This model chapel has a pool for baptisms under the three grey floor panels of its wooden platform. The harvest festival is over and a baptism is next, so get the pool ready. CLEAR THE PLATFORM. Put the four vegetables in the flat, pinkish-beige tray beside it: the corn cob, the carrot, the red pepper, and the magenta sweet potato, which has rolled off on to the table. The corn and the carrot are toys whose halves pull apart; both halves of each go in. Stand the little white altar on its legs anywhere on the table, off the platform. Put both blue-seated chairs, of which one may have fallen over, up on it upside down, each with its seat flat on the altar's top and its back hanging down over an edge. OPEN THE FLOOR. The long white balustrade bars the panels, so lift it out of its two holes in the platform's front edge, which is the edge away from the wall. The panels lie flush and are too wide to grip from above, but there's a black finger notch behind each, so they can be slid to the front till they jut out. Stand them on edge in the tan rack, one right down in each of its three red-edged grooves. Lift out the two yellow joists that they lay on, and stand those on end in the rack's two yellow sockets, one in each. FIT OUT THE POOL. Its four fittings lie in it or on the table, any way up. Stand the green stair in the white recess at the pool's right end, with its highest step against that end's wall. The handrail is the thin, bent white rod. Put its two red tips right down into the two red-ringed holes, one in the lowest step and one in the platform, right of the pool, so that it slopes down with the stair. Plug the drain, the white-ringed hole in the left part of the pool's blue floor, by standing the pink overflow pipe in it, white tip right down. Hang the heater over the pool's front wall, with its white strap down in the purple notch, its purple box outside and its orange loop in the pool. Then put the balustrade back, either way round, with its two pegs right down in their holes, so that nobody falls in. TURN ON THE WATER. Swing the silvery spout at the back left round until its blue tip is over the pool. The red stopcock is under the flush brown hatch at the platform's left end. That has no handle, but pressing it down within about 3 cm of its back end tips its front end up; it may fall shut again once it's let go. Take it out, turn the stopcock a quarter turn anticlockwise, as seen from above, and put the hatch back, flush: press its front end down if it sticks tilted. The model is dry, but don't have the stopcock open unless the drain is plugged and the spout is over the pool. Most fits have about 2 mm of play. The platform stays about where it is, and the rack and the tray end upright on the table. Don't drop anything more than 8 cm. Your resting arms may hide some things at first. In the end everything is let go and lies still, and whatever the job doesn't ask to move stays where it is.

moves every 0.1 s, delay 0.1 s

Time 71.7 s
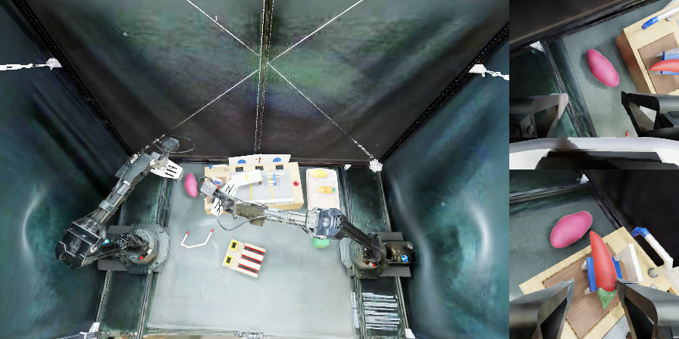C565 R466774355455571554445526420040 L425757364515596524408505538066

R502504507
R503504508
R503504507
R503504507
R503504507
R503504507
R503504507
R503504507
R503504506
R503504505
R502504505
R502503505
R502504504
R502504504
R502504504
R502504504
R502504504
R502504504
R502504504
R502504504
R503505505
R504507506
R503506506499501500460
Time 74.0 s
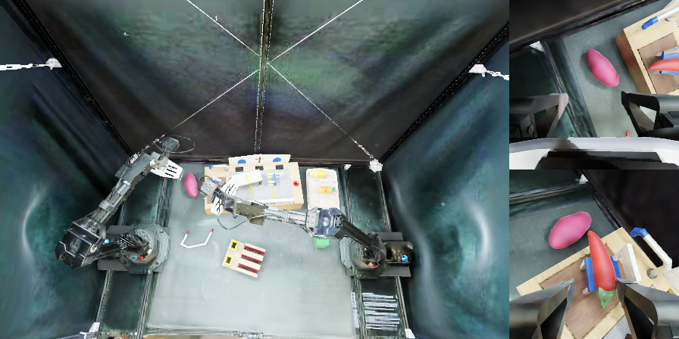C565 R466774356454570554445525421040 L425757364515596524408505538066

R504506505499501500460
R503507500499501499474
R501509494498500498489
R501509494
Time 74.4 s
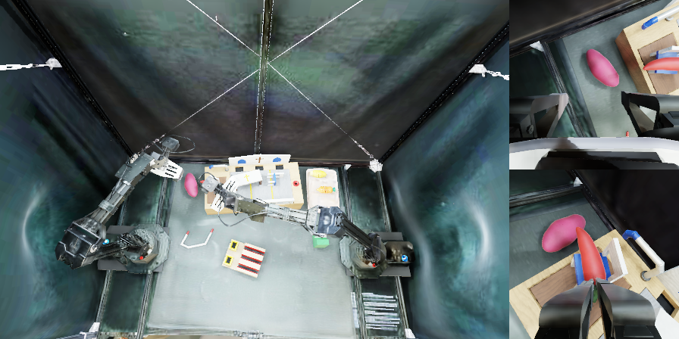C565 R467773358454570555443525421000 L425757364515596524408505538066

R500508494
R500508494
R500489495
R500469495
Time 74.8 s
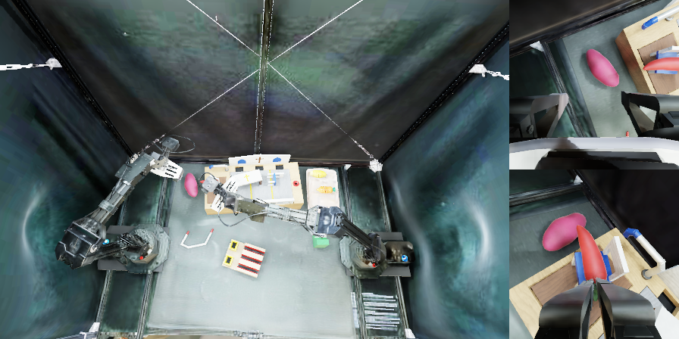C565 R467774358455571554443524421000 L425757364515596525408505538066

R504450494
R507436494
R520445496501497503500
R532452499501494505500
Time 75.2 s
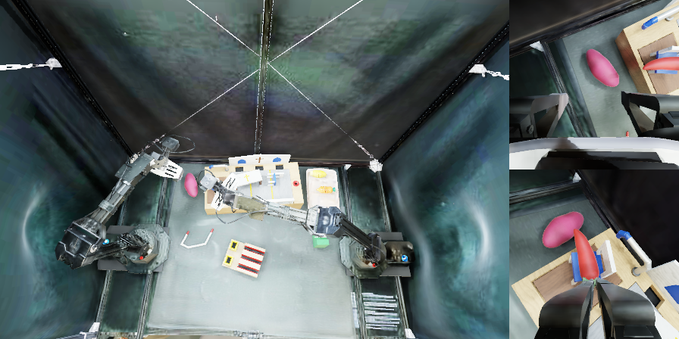C565 R470766357458574553445526421000 L425757364515596525408505538066

R540462503502493505500
R529474503502495503500
R529481502501495503500
R533485500501493502500
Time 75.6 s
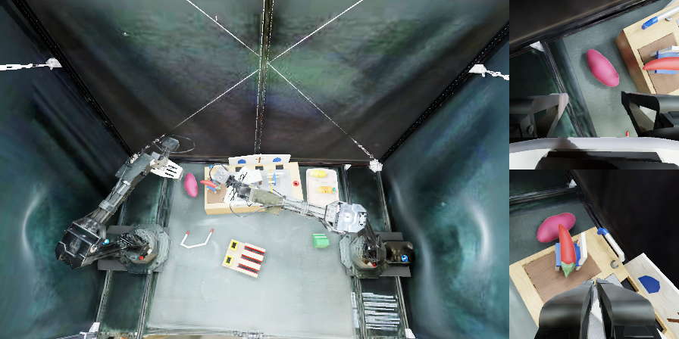C565 R481758359454573550449525417000 L425757364515596525408505538066

R540483501501491503500
R529483502501494503500
R530486501501495503500
R534489500501493502500
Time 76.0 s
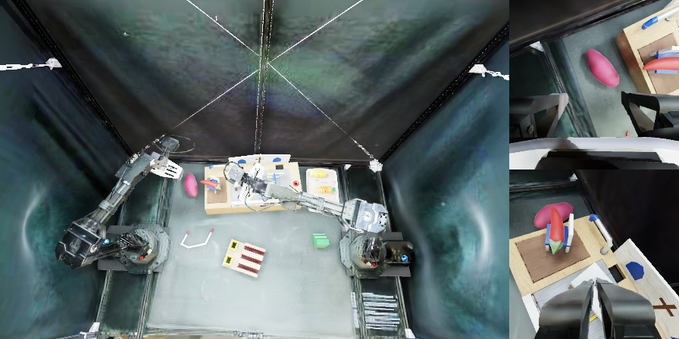C565 R492757361450573547456525414000 L425757364515596525408505538066

R540489501501492502500
R529489503500495503500
R529490502500495503500
R533493500500493502500
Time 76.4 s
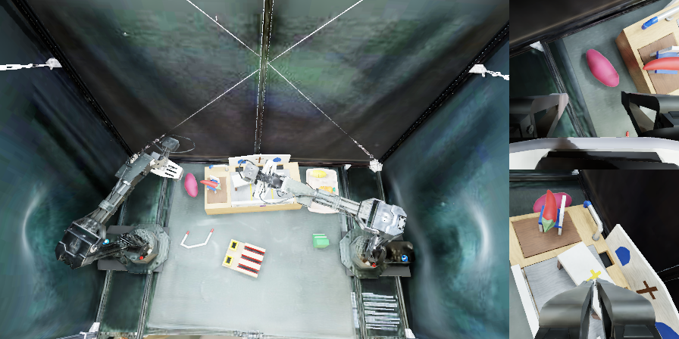C565 R504756362446573543463525411000 L425757364515596525408505538066

R539492501500492502500
R528492502500495502500
R528492502499496502500
R531495500499494502500
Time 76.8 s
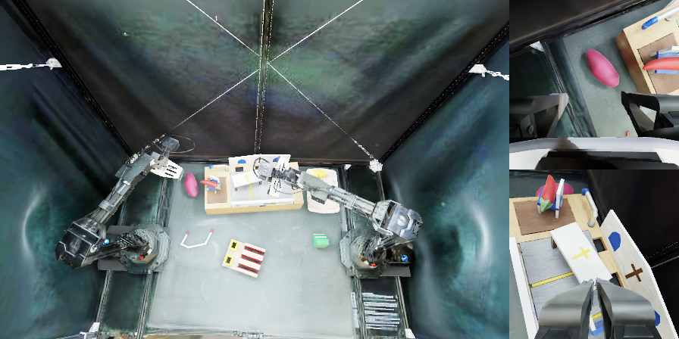C565 R515755364443573538470524408000 L425757364515596525408505538066

R539494502500493502500
R528495502499496503500
R528495501499496503500
R531497499499494502500
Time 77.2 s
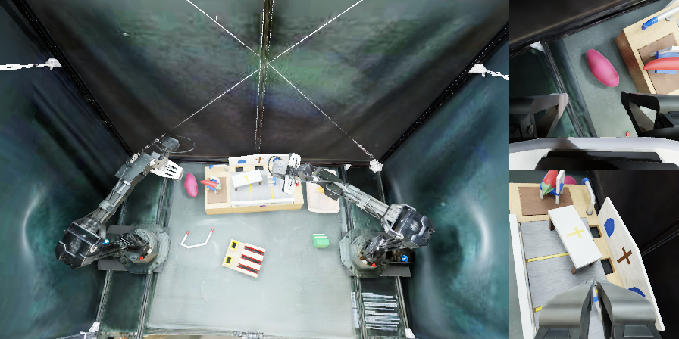C565 R526754365439572533477524406000 L425757364515596525408505538066

R539498502499493501500
R528498501498496501500
R527498500498495502500
R530499498498493501500
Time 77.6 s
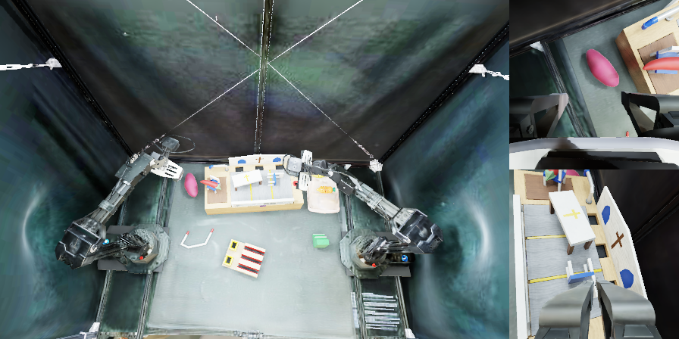C565 R538753367437572529484524404000 L425757364515596525408505538066

R538499502498493501500
R527499501498496501500
R526500499498495501500
R529500498499492501500
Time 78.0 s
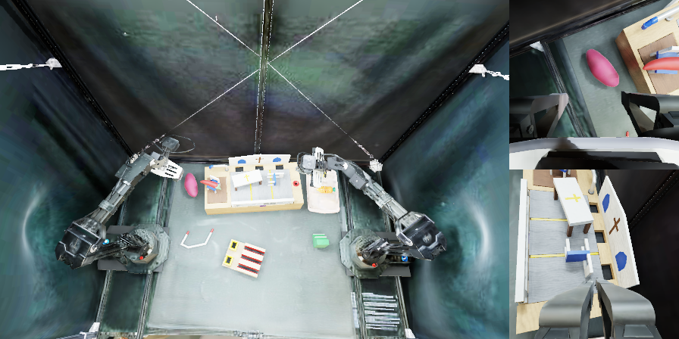C565 R549753369434572524491524403000 L425757364515596525408505538066

R538500502498492501500
R527500501498496501500
R526500499498495501500
R528500498498492501500
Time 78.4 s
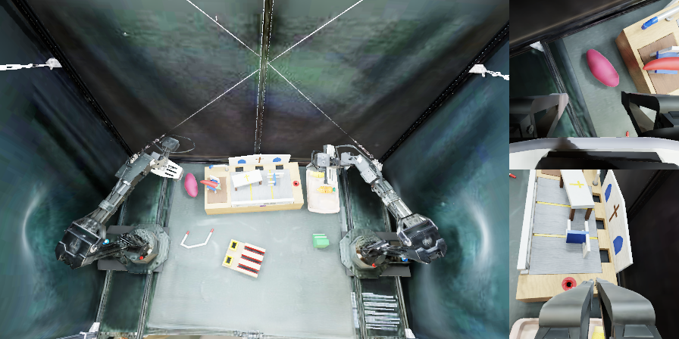C565 R561752371433571519498524403000 L425757364515596525408505538066

R537500502498492501500
R526500502498495502500
R524504502498495502500
R526507503498492501500
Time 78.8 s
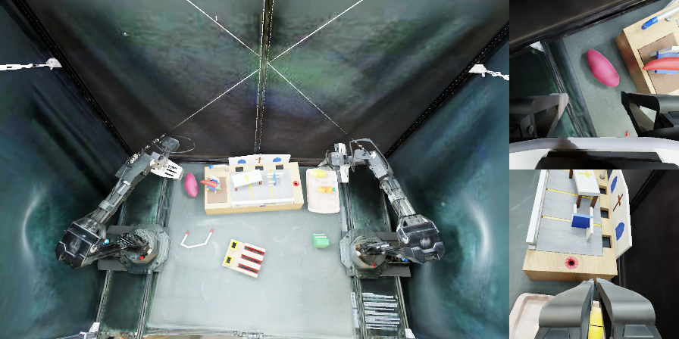C565 R573752371431571514505524403000 L425757364515596525408505538066

R535510505498492501500
R524505504499495502500
R518513504499495502500
R515523505499494501500
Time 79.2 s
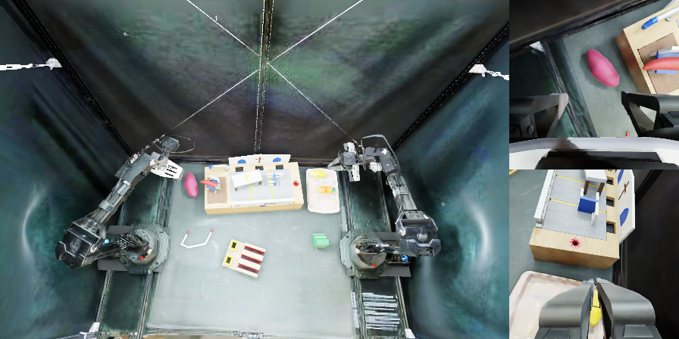C565 R584755373430571509511524404000 L425757364515596525408505538066

R520531505498495501500
R513523502497497502500
R506528500497498502500
R500535499498498502500
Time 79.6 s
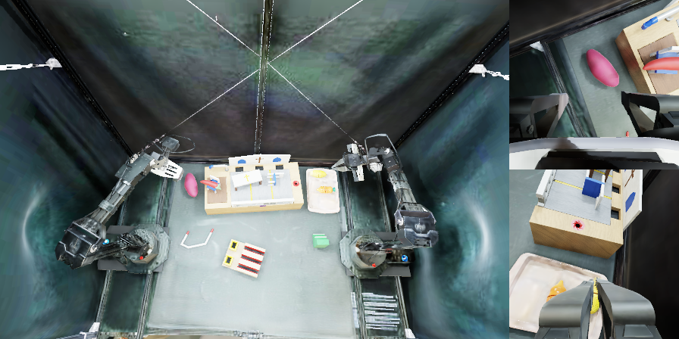C565 R590763375430571507516525404000 L425757364515596525408505538066

R500543500498498501500
R499531499497499501500
R498531499497500502500
R497537499498500502500
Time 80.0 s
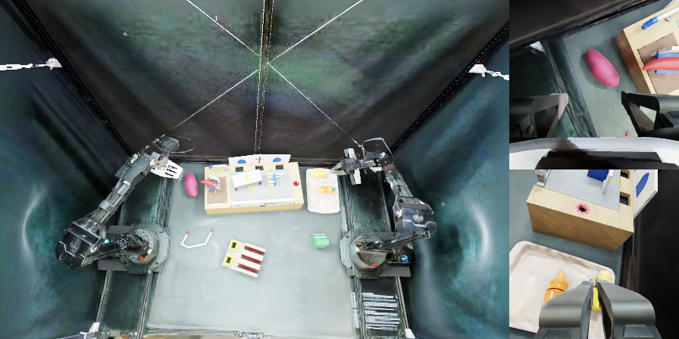C565 R591774376430571506517524405000 L425757364515596525408505538066

R497544499
R496532498
R496529497497500501500
R496529496497499501500
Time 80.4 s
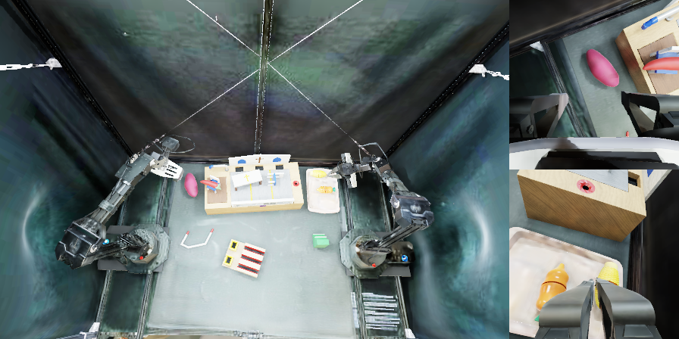C565 R591786377430571506516525405000 L425757364515596525408505538066

R495529496497499502500
R495525495498499502500
R495516495
R495513495
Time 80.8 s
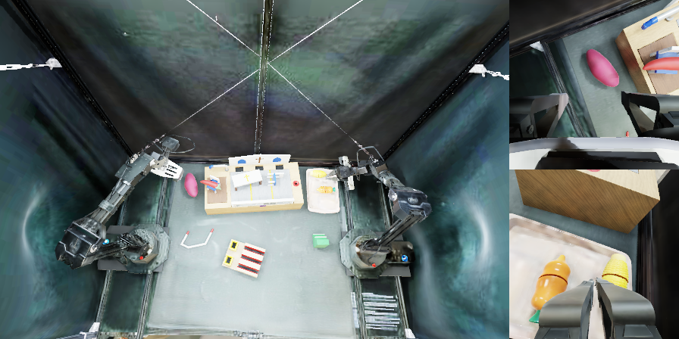C565 R591794377429570506517525405000 L425757364515596525408505538066

R495512495
R495513494
R495513494
R495511494
